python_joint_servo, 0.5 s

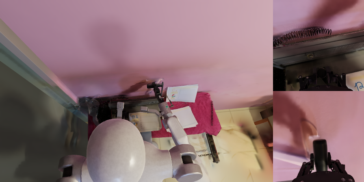R joints -22 27 -8 -121 -72 5 8, 458 -180 284, 96 26 -7, 6 6 100, 28. L joints 16 7 35 -109 -21 40 36, 366 48 75, 71 -10 -70, -14 -99 0, 22. Camera 17 -48 1237, 40 -2 -92, -9 -100 -2
right.servo_j([-0.389, 0.463, -0.145, -2.120, -1.250, 0.092, 0.138])
right.gripper.move(0.028)
left.servo_j([0.278, 0.130, 0.619, -1.910, -0.366, 0.697, 0.631])
left.gripper.move(0.022)

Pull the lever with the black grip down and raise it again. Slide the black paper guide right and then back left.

right.servo_j([-0.318, 0.449, -0.158, -2.066, -1.245, 0.080, 0.130])
right.gripper.move(0.016)
left.gripper.move(0.012)
